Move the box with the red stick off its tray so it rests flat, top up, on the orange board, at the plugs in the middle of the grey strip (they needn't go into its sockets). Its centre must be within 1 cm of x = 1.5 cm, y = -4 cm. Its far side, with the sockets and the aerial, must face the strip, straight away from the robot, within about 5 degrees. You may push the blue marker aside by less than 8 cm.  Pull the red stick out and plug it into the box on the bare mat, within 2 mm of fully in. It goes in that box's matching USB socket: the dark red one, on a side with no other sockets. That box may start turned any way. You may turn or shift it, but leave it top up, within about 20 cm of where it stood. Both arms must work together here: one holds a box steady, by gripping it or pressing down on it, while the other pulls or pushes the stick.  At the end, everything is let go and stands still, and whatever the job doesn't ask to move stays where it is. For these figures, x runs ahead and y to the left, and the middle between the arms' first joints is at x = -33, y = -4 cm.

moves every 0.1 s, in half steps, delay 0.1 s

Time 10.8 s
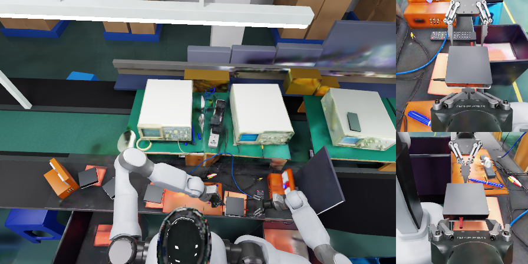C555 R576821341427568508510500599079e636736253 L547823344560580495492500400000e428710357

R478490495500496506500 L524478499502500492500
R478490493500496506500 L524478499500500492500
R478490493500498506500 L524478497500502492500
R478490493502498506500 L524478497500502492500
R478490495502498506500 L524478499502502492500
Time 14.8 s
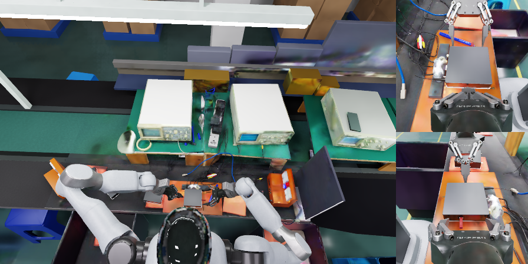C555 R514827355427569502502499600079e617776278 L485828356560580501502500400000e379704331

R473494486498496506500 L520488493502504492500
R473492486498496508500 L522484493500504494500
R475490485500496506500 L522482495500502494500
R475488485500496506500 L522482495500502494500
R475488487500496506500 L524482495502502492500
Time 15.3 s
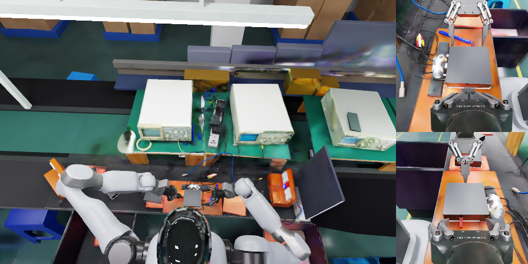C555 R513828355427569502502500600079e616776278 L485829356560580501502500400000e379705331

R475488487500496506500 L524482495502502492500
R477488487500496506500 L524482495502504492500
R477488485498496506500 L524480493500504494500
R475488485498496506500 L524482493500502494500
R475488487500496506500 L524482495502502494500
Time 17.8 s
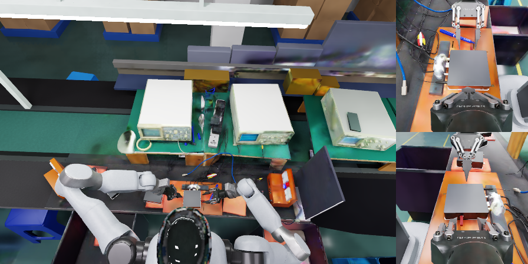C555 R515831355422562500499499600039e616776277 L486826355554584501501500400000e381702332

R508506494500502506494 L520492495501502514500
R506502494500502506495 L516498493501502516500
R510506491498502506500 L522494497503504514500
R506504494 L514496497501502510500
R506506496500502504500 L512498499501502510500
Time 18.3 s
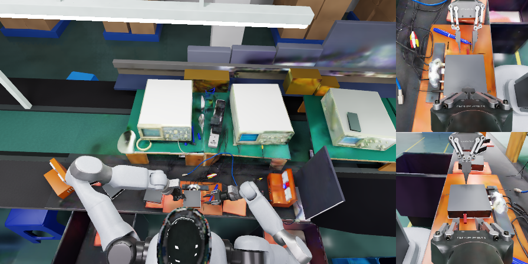C555 R516831353419558500500500600033e617776273 L490826353544590500500500400000e390697339

R504502498 L508498502502502506500
R506504498498500502500 L510496501502502506500
R506502498500500504500 L508498500500500508500e543470519
R506502496 L512496499500500508500e553462521
R504502496 L502498504502502506500
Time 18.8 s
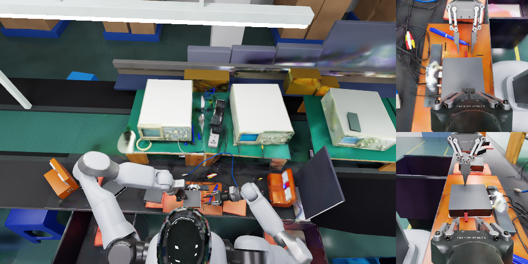C555 R517831352417556501501499600033e617776272 L493825352537593500499500400000e397694342

L498500504
L496500504
L496500504
L496500504
L496500504
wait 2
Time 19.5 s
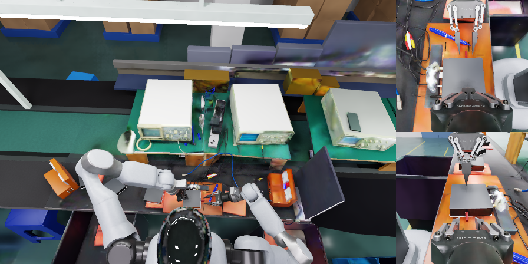C555 R517831352417556501501499600033e617776272 L492825353536593500498501400000e401692344

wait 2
R498500500 L500504498
R496500498500498502500 L498508496
R494500498 L498512494
R494500498498496500500 L498512492e518490507
R492500498498498500490 L500510494e522486507
R492502498500500500490 L498506500
R494502496500500500492 L500506500
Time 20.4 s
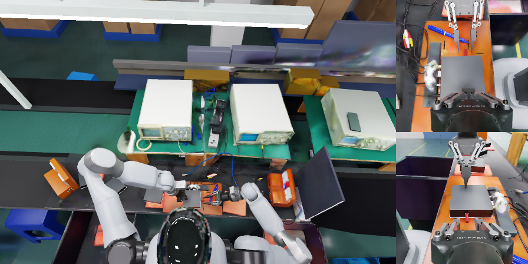C555 R516831352417555500500499600026e617776272 L492828352536593500498501400000e403691344

R494500496 L502506500
R496500496 L502508498
R496502496 L502508496e514494505
R496502498 L500508496e516492505
R500500500 L500500500
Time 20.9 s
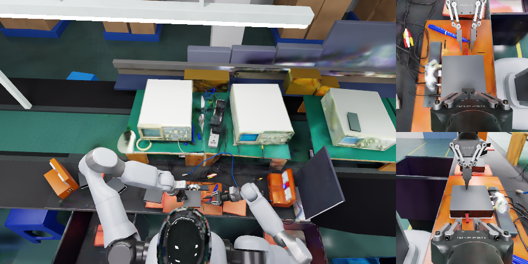C555 R516831352417555500499499600023e617776272 L492828353537593501498501400000e404690345

R500500500
hold
hold
R500500500500500500478 L496504500
R500500500500500500478 L492508500
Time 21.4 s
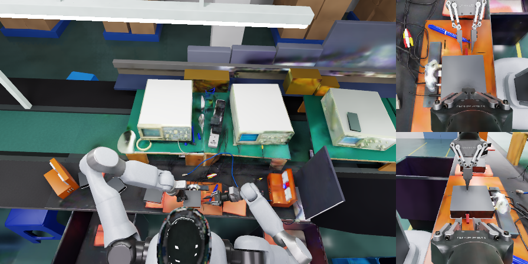C555 R515831352417555500499499600016e616777272 L492828353537593500498501400000e405689345

R500500500500500500486 L492508498
R500500500500500500495 L492506498
R500500500500500500495 L492506498
R500500500500500500495 L492506500
L492506498
L492506498
L492506500
L492506500
L492506498
L492506498
L492506498
R502500500 L492506498
R506500500 L492506498
R512500499 L492506500
R516500499 L492506498
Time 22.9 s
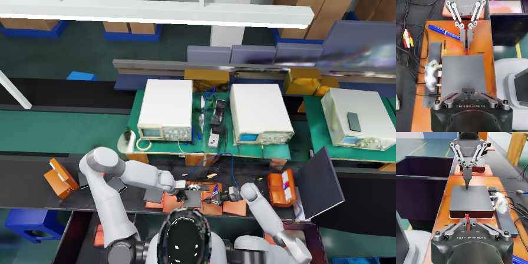C555 R516831352416555500499499600006e617776272 L492828353537593500498501400000e405690345

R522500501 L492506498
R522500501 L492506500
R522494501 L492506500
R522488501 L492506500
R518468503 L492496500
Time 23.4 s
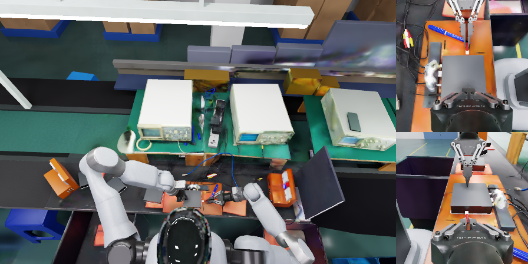C555 R521830352417555499499500600006e619774272 L492828353537593500498501400000e404689344

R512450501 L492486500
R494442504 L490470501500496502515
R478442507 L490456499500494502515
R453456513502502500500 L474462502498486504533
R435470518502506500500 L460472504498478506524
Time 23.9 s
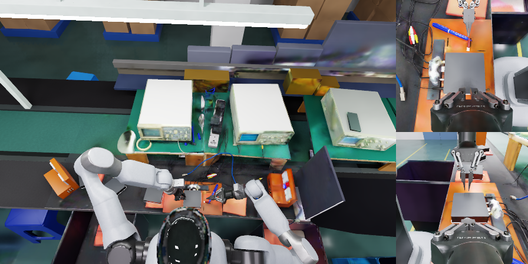C555 R518819353417556500501500600000e620772272 L487822354534594502504501400019e402685342

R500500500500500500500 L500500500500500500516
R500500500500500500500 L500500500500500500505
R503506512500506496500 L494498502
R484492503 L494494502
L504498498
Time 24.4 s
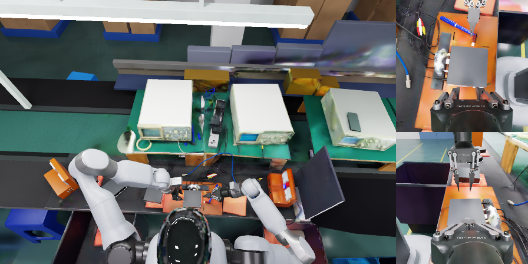C555 R515818354417556502502500600000e619773274 L484822355532595503509501400035e399684339

L504498498
L504498498
R506508500500502496514 L504498500
R512514497500502492513
R523526491499506486525
R529532488499508482517
R523524487499504486510
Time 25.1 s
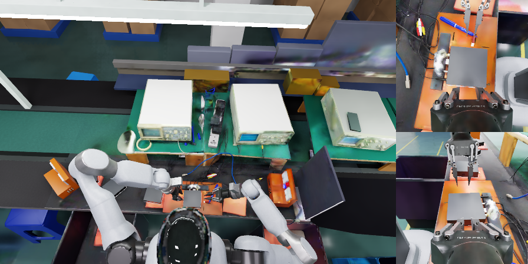C555 R519823353423563505507500600024e621772272 L484821354532595503509501400035e399684339

R517518491499504490507
R517520491497504488505
R515518491497504490500
R512512493500502492500
R512512493500502494500
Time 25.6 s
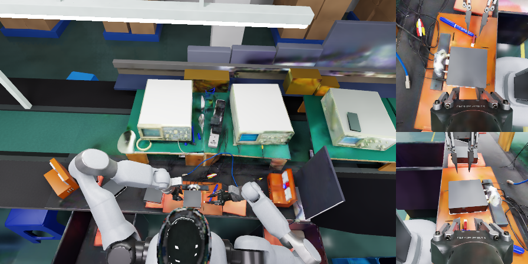C555 R522827352429570507510500600030e623769270 L484821354532595503509500400035e399684339

R508508496500502496500
R508510496500502494500
R510510495500502494500
R510510495500502494500
R508508496
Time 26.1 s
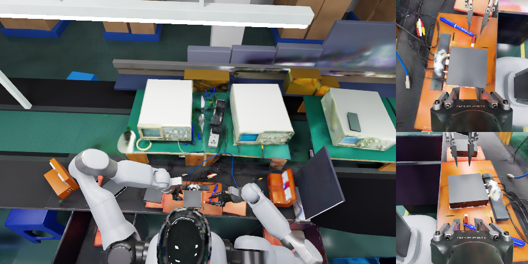C555 R525829351432573508512500599030e623768270 L484821354532595503509501400035e399684339

R504504496
R502502498
hold
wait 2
R500506498499500490500
R498512498497498478500
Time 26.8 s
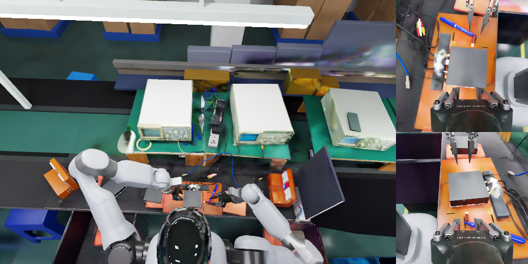C555 R526830351435576508513500599030e623768270 L484821354532595503509501400035e399684339

R490502497499498484500
R484498501499498490492
R490506501499500486492
R486506503499498486494
R488504499497498490500
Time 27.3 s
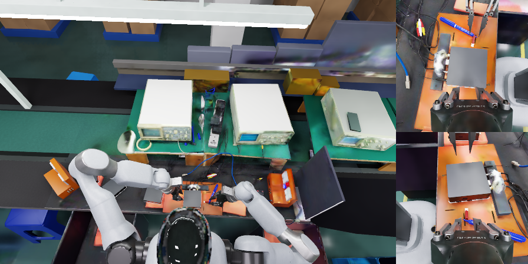C555 R524832351447585507512499599023e622769276 L484821354532595503509501400035e399684339

R488504499
R490506501
R492508500
R494508502
R494506502
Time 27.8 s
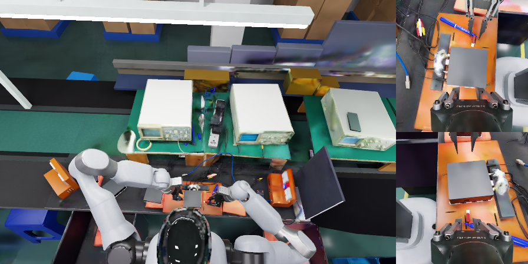C555 R523834351449586506511500599023e621771279 L484821354532595503509501400035e399684339

R496504500500500502478
R498502502502500502478
R500500500500500500486
R500498502500500500495
R500498502500500500495
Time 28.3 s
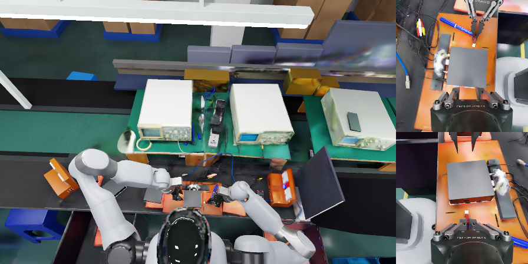C555 R522834351448585506511500599006e620771279 L484821354532595503509501400035e399684339

R500500500500500500495
hold
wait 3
R500494500 L492496500500496502540
R500488500 L484494501498492502540
R498470500500500508495 L462492504498482506540
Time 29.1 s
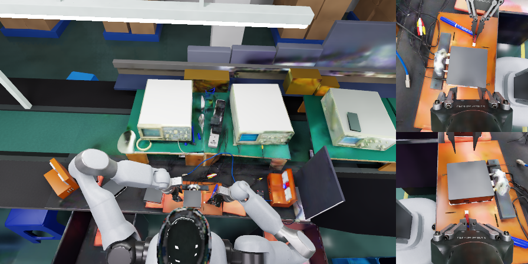C555 R522834351448585506511500599006e621771278 L483821354532595504512500401064e398682338

R500454502503500514495 L444494507497472510530e497464478
R496446504503500520495 L434494506497466512519e503456478
R486442505503498524495 L428494510497466512509
R463456512503498522495 L426496506497464512500
R445468517503500518495 L428496508497464512500e503464478
